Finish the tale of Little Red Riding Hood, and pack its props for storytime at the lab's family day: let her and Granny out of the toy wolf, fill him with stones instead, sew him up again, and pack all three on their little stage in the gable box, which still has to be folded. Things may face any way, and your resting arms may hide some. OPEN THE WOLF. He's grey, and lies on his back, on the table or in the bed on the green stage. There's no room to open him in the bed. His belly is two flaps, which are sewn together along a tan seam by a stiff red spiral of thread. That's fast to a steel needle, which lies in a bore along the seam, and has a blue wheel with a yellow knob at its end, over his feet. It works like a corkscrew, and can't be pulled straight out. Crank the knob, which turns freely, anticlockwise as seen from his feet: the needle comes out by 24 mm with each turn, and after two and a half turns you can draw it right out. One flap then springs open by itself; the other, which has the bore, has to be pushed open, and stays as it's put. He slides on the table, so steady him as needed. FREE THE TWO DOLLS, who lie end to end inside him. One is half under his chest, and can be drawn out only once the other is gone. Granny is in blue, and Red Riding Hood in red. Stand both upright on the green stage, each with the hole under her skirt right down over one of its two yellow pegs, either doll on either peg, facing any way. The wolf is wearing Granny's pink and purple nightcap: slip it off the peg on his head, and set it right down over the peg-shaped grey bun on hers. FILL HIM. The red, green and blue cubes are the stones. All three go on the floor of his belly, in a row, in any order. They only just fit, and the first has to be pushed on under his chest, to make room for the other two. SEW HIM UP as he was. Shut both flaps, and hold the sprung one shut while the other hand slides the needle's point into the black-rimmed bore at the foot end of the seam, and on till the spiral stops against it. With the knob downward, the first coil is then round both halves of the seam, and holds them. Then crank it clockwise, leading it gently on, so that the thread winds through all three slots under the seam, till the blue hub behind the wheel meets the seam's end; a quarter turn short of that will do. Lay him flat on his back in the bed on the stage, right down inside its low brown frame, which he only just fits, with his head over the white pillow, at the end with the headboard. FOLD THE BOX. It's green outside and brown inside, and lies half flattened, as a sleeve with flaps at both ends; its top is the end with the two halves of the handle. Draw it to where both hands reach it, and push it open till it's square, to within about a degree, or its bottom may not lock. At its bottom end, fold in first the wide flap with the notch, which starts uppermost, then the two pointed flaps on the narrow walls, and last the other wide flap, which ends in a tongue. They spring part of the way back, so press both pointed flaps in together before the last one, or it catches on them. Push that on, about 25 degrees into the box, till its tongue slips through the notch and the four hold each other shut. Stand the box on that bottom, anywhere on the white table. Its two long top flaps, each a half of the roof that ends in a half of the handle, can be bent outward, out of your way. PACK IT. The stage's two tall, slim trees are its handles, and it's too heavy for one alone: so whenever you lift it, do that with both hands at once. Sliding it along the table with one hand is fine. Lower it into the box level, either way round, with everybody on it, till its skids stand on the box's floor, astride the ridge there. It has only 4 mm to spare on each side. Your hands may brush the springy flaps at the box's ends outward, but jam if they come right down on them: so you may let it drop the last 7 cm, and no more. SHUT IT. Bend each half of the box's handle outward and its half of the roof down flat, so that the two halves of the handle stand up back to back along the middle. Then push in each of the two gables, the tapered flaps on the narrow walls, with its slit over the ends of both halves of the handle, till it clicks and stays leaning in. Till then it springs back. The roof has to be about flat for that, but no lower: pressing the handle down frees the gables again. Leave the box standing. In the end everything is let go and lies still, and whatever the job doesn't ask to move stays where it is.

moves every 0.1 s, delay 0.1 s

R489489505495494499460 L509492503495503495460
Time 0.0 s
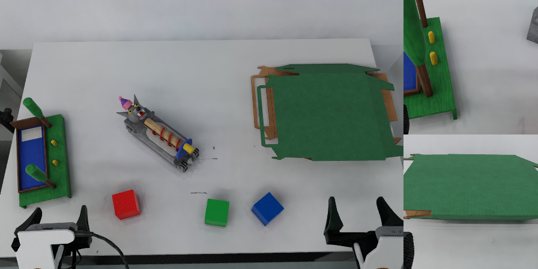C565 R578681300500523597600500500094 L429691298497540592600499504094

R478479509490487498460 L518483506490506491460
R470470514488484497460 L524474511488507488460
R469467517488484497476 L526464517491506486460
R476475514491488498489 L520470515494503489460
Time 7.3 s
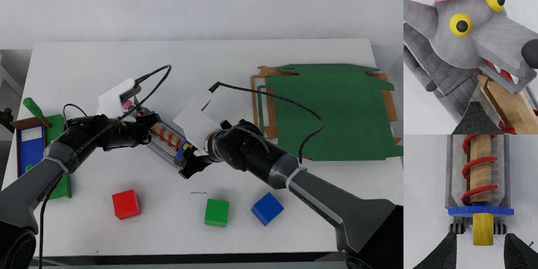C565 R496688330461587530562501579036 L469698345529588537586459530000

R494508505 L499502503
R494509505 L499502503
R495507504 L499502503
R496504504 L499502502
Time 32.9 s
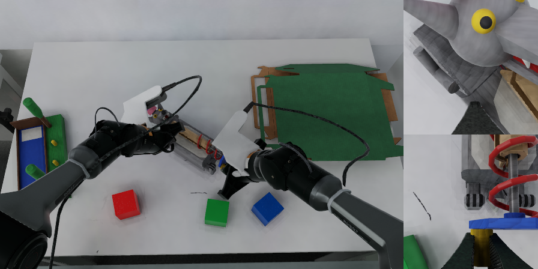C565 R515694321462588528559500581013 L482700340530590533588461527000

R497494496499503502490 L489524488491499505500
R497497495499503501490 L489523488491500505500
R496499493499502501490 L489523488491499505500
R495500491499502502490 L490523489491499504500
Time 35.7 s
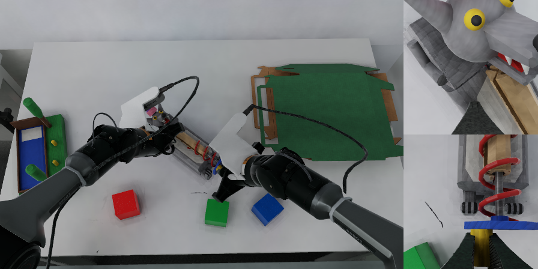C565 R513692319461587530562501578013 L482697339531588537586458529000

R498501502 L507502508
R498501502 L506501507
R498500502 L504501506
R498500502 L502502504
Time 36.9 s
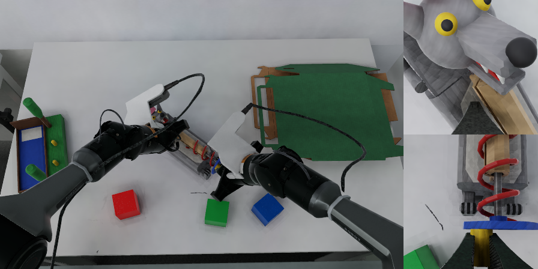C565 R512691320461587530562501578013 L484697341531588537586458529000

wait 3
L499501501
L498503501
L496504500
L495504500
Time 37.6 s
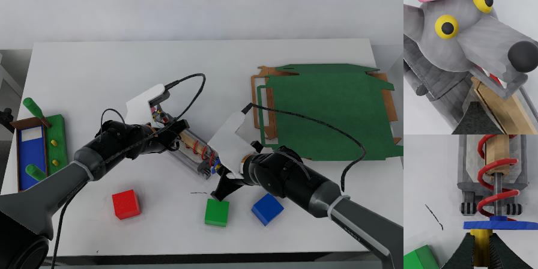C565 R512691320461587530562501579013 L484698341530588537586458529000

L495509496498500501500
L493513493496500502500
L492517490494500503500
L491520487493501504500
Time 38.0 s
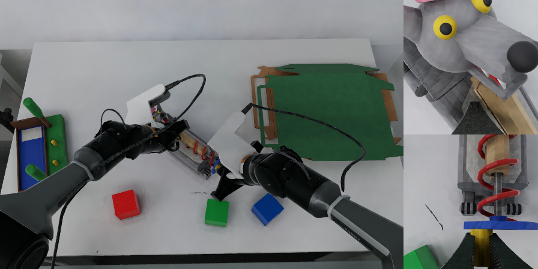C565 R512691320461587530562501579013 L484698341531588537586458528000

L491523485492501504500
L490524484491501505500
L489526483490501505500
L489529481489501505500
L488531480489501506500
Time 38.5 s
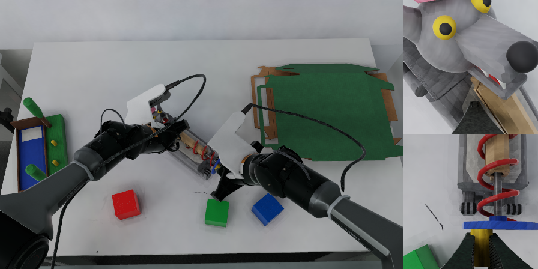C565 R512691320461587530562501578013 L484698341531588537587458528000

L488533478488501506500
L488532478488501506500
L488532478488501506500
L488532478488501506500
L488532479488501506500
L488532479488501506500
L488532478488501506500
L488532478488501506500
L488532479488501506500
R498505498 L488532479488501506500
R496509496 L488532479488501506500
R496512494 L488532479488501506500
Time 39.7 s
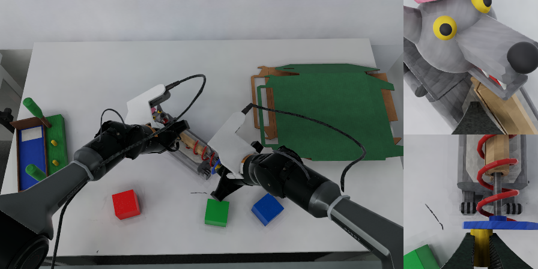C565 R512692320461587530562501578013 L484698341531588537587458528000

R497515494 L487531479488501506500
R499516496 L488531479488501506500
R501516498 L488531479488501506500
R504515500 L488531479488501506500
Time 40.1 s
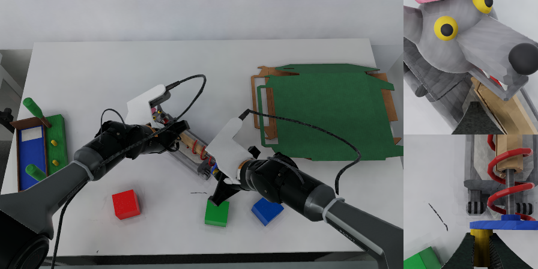C565 R511695318461587530562501578013 L484698341531588537587458527000

R505514501 L488531479488501506500
R506512502 L488531479488501506500
R507511503 L488531479488501506500
R509511505 L487531479488501506500
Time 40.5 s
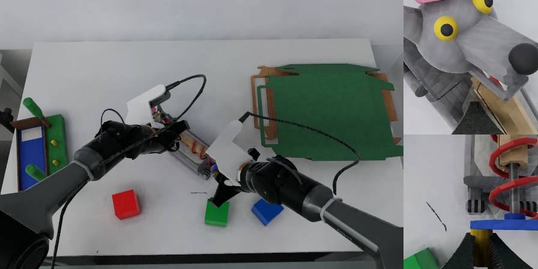C565 R511698318460587530562501579013 L484698341531588537587458527000

R510511506 L488531479488501506500
R509510506 L487531479488501506500
R508508505 L487531479488501506500
R507507504 L487531478488501506500
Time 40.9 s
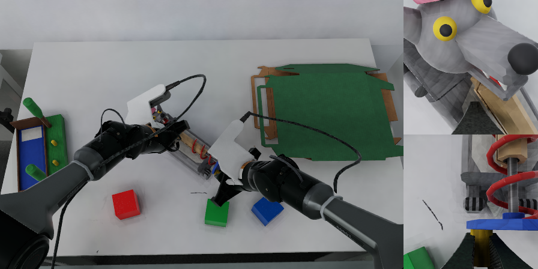C565 R512699319460587529561501579013 L485698341531588537587458527000

R507506503 L487531478488501506500
R506506503 L487531478488501506500
R506506503 L487531478488501506500
R506506503 L487531478488501506500
R506506503 L487531478488501506500
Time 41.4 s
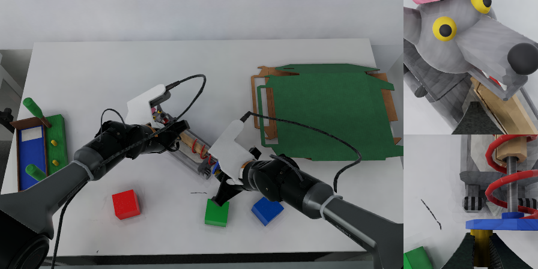C565 R512699319460587529561501579013 L485698341531588537587458527000

R506506503 L487531478488501506500
R505504502 L487531478488501506500
R503502501 L487531478488501506500
R502501500 L487531478488501506500
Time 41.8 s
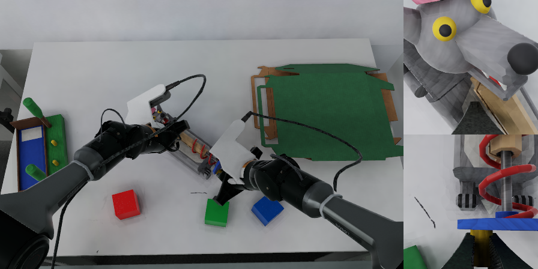C565 R513700320461587530561500579013 L485698341531588537587458527000

R502501500 L487531478488501506500
R502501500 L487531478488501506500
R502501500 L487531478488501506500
R502501499 L487531478488501506500
R502501499 L487531478488501506500
L487531478488501506500
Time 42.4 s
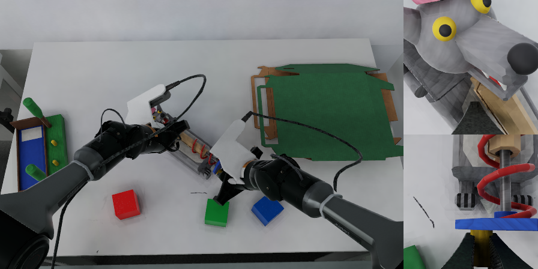C565 R513701320461587530561500579013 L485698341531588537587458527000

L487531478488501506500
L487531478488501506500
L487531478488501506500
L487531478488501506500
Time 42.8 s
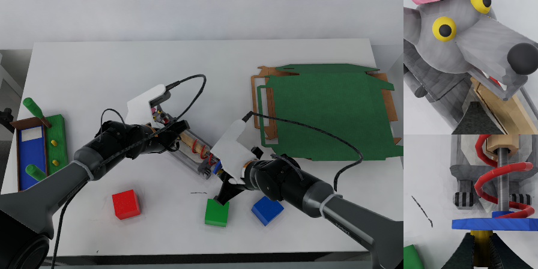C565 R514701320461587530561500579013 L485698341531588537587458527000

L487531478488501506500
L487531478488501506500
R504501502499501500490 L487531478488501506500
R508502504 L487531478488501506500
R510502506 L487531478488501506500
R510501507 L487531478488501506500
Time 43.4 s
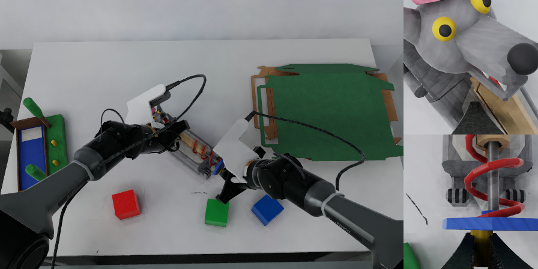C565 R515701321461587530562501578013 L485698341531588537587458527000

R509498507 L487531478488501506500
R508496506 L487531478488501506500
R508494505 L487531478488501506500
R508492504 L487531478488501506500
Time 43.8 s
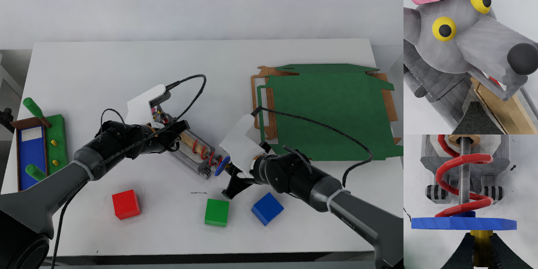C565 R518701324461587531562500579013 L485698341531588537587458527000

R507489503 L487531478488501506500
R505488502 L487531478488501506500
R503486500 L487531478488501506500
R502485500 L487531478488501506500
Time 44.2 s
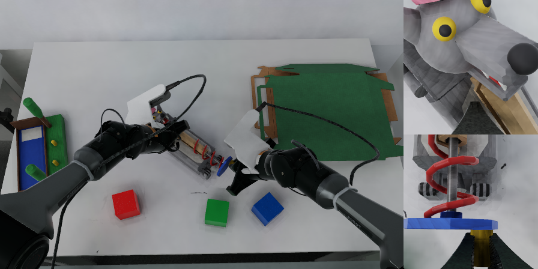C565 R520698324461587530562501579013 L485698341531588537587458527000

R500484498 L487531478488501506500
R498484497 L487531478488501506500
R496485495 L487531478488500506500
R494486493 L487531478488501506500
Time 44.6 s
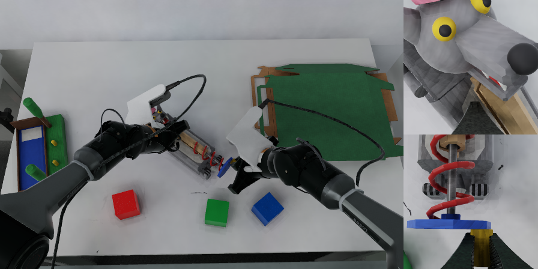C565 R521694324461587530562501578013 L485698341531588537587458527000

R493489492 L487531478488501506500
R493491491 L487531478488500506500
R494493492500499500490 L487531478488500506500
R494495492 L487531478488500506500
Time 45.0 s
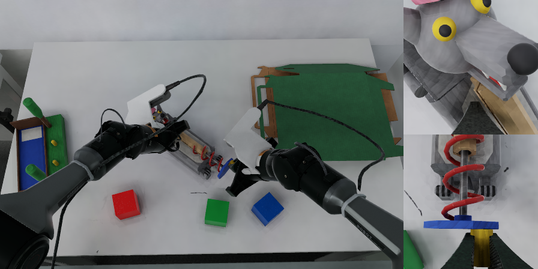C565 R519692322461587530562501578013 L485698341531588537587458527000

R494497492500498499490 L488531478488500506500
R495498492 L488531478488500506500
R497498494 L487531478488501506500
R498499496 L487531479488501506500
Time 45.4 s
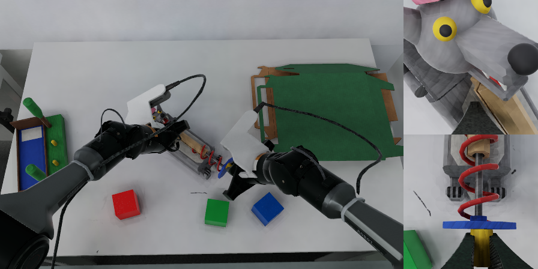C565 R518691320461587530561500579013 L485698341531588537587458527000

R499499497 L487531478488501506500
R499499497 L487531478488501506500
R499499497 L487531478488501506500
R499499497 L487531478488501506500
R499499497 L487531478488501506500
R499499498 L487531478488501506500
R499499498 L487531478488501506500
R499499498 L487531478488501506500
R499499497 L487531478488501506500
R499499497 L487531478488501506500
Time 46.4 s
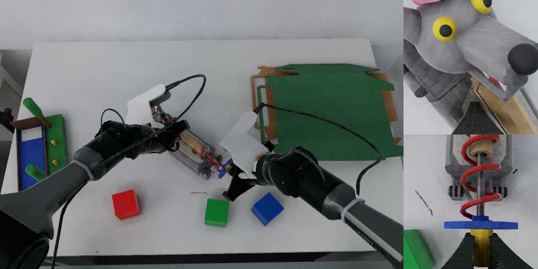C565 R518691320461587530561500579013 L485698341531588537587458527000

R499499498 L487531478488501506500
L487531478488501506500
L487531478488501506500
L487531478488501506500
L487531478488501506500
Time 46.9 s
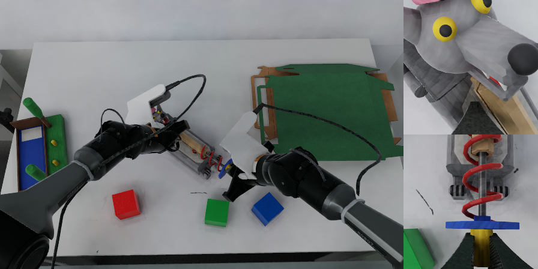C565 R518691319461587530561500579013 L485698341531588537587458527000

L487531478488501506500
L487531478488501506500
L487531478488501506500
L487531478488501506500
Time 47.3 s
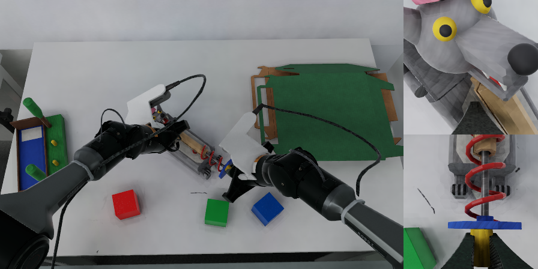C565 R518691319461587529561500579013 L485698341531588537587458527000

L487531478488501506500
L487531478488501506500
R498501497 L487531478488501506500
R495503493 L487531478488501506500
R494506491 L487531478488501506500
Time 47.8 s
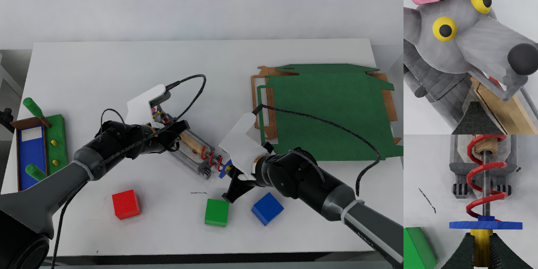C565 R517691319461588529561501579013 L485698341531588537587458527000

R495508491 L487531478488501506500
R496510491 L487531478488501506500
R497512491 L487531478488501506500
R499514493 L487531478488501506500
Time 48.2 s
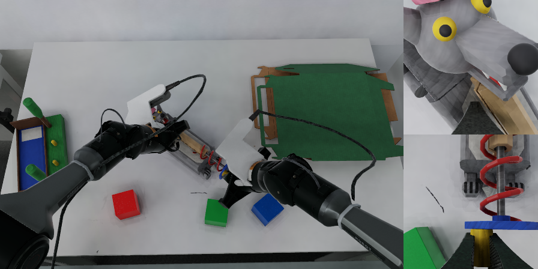C565 R516693316462588529562501579013 L485698341531588537587458527000

R501515495 L487531479488501506500
R502516498 L487531478488501506500
R503516500 L487531478488501506500
R505517502 L487531478488501506500
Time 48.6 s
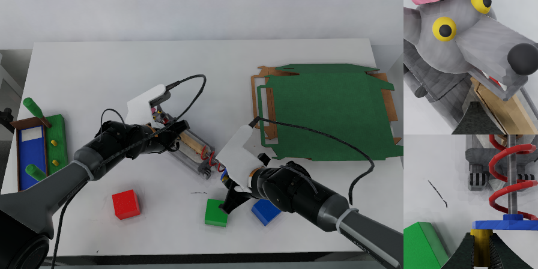C565 R516696314462587530562500579013 L485698341531588537587458527000

R507517504 L487531478488501506500
R509515505 L487531478488501506500
R510514507 L487531478488501506500
R511511508 L487531478488501506500
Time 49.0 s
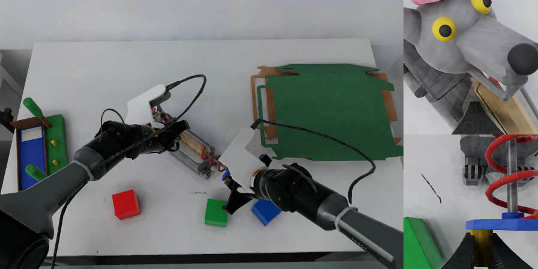C565 R518699315461587530561500580013 L485698341531588537587458527000

R512509509 L487531478488501506500
R513507509499501499490 L487531478488501506500
R515505511 L487531478488501506500
R515501511 L487531478488501507500
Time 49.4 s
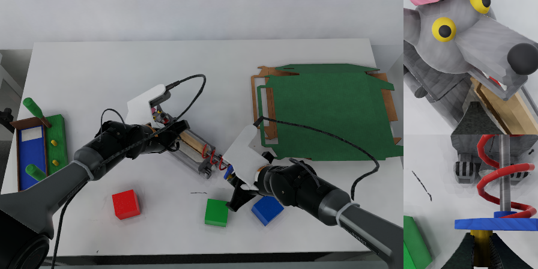C565 R520700317461587529559500580013 L485698341531588537587458527000

R513498510 L487531478488501507500
R508494507 L487531478488501506500
R506491506 L487531478488500506500
R505488504 L487531478488501506500
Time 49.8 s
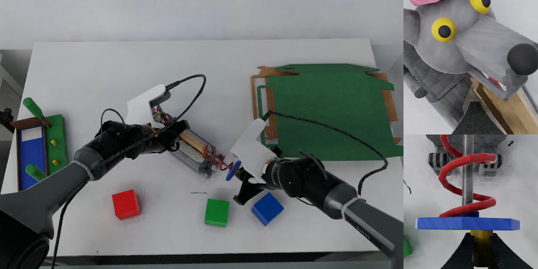C565 R524700320462588529561500579013 L485698341531588537587458527000

R504486502 L487531478488501507500
R502484499 L487531478488501506500
R501485497 L487531478488501506500
R499488494 L488531478488501506500
